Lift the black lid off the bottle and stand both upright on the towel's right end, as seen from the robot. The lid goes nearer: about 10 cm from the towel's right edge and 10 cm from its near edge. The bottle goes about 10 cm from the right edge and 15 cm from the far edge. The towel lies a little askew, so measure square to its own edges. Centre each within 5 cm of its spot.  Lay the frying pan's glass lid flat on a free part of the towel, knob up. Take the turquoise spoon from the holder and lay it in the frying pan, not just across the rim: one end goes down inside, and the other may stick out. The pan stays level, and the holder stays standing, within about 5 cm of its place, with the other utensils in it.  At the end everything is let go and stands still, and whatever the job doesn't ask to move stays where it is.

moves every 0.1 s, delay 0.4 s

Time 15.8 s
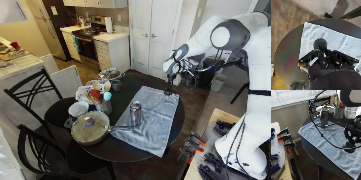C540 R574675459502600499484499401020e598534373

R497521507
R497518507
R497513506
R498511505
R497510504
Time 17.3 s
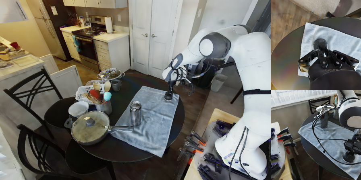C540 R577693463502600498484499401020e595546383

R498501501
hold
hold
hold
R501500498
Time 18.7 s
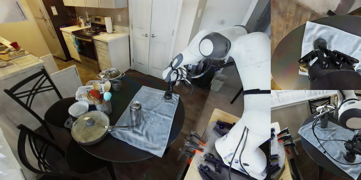C540 R576693465500600500483500401020e596546384

R500498500500500500510
hold
R499498501
R499498501
R499498501
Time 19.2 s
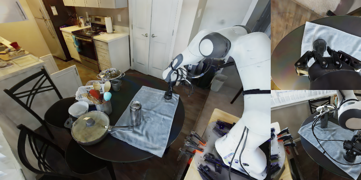C540 R576694464500600500483500401050e596546383

R499498501
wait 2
R500486500500500500539
R500473499500500500539
R495456494499500499535
R493443487499500499525
R487445479499501498516
R483452471499502498506
R479464465498502498500
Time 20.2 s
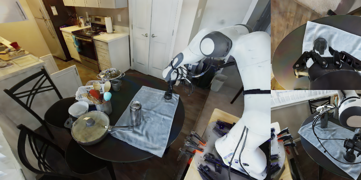C540 R575689465499600501483501401073e597543381

R477474462498502497500
R476480463498502497500
R476482464499502497500
R476481465499502497500
R477480465499503497500
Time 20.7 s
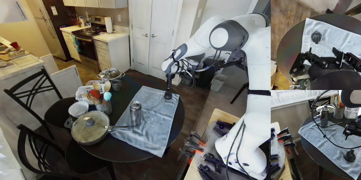C540 R566671459497600501485500401088e597533371

R477479466499503497500
R476479466500503497500
R476479467500503497500
R476480467500503497500
R476480467500502498500
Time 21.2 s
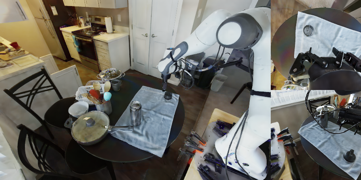C540 R553665447498600500485500401088e596527363

R476480468500502498500
R476480468500502498500
R475481468499503497500
R474482467499503497500
R473483467500503498500
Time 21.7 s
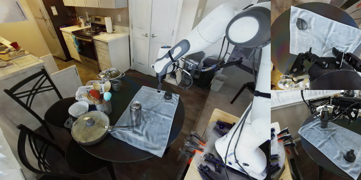C540 R541657435498600500485500401088e596523355

R472485468500502498500
R472486468500502498500
R472487468500503497500
R471488469500503497500
R470489470500503497500
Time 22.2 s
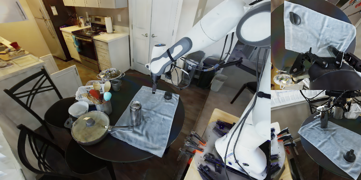C540 R529651423498600500485500401088e596520349

R468489471501502497500
R467490472501502497500
R467491473501503497500
R477494483500503498500
R479496486501503498500
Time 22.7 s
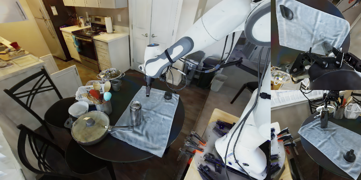C540 R517647410498600499485499401088e596519345

R481498488501503497500
R481499488501503497500
R484500491500502497500
R485501493500502497500
R486502496501502497500
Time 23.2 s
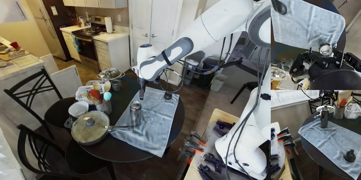C540 R507644401498600500485499401088e594519342

R487504497501503497500
R487504497501503497500
R488505497501503497500
R488505497501502497500
R489504498501502497500
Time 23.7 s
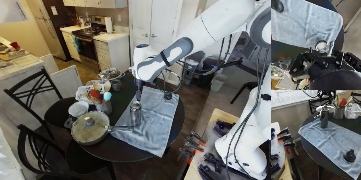C540 R503643396497600499485499401088e593519341

R490504499501502497500
R492504501501503497500
R494504503501503496500
R495505504501502496500
R495505504501502497500
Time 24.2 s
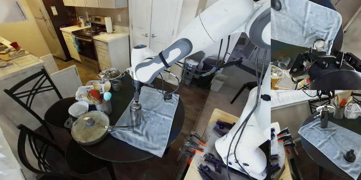C540 R500643393497600499485499401088e592519341

R496505504501502497500
R496505504500502497500
R496504503500502497500
R496503503
R497502502
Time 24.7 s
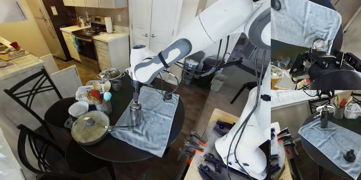C540 R499643393498600500484499401088e591520341

hold
hold
R502498499
R502498499
R502498499
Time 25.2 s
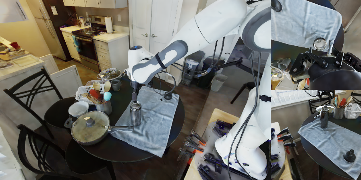C540 R498644394501600500483500402088e589521342

R502498499
R502498499
R502498499
R502498499
R500508499
R498519499
R497528499
R496534499
R495535500
R495529500
R495524500
R495519501
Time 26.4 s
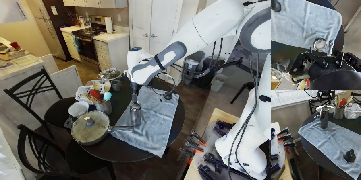C540 R498648394502600499483500402088e587523342

R495517501501500503500
R495516500501500503500
R496517500
R497517499
R497517500
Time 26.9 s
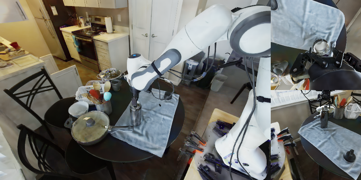C540 R498655394502600500483500401088e584525344

R497514500
R497511500
R497508500
R497507500
R498506499
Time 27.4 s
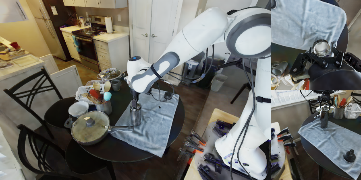C540 R498659394502600500483500401088e582526345

R498505499
R499502499
hold
hold
hold
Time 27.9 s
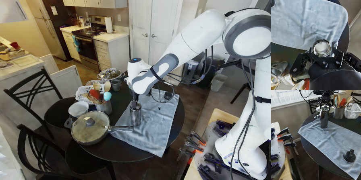C540 R497661394501600501483501401088e581527345

hold
R500499500500500500460
R500499500500500500460
R500499500500500500460
R500499500500500500460
